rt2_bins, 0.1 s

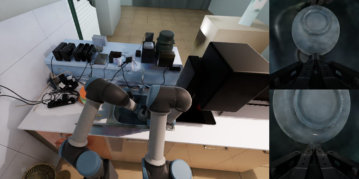R 505 -141 -136, 18 -10 -98, 91 -37 20, 1. L 561 4 -115, -17 -44 -88, -93 37 0, 1. Camera -122 6 973, 67 3 -74, 8 -100 2

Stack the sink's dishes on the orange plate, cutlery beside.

0 124 128 129 129 128 124 255 126 128 128 128 129 124 254
